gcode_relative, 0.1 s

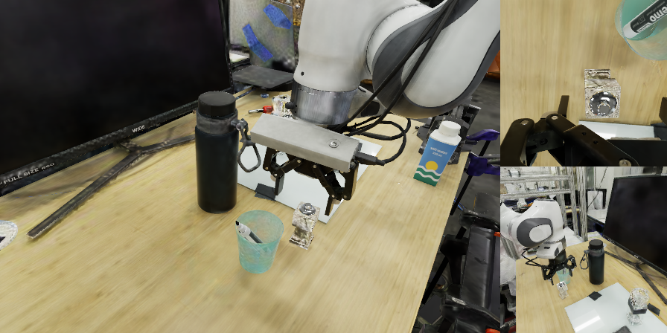R 460 164 94, 1 0 -100, 100 7 1, 88. Camera 306 589 454, 44 -71 -55, -83 -56 5

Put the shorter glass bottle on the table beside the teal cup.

G91 G1 X0.0 Y0.1 Z7.3
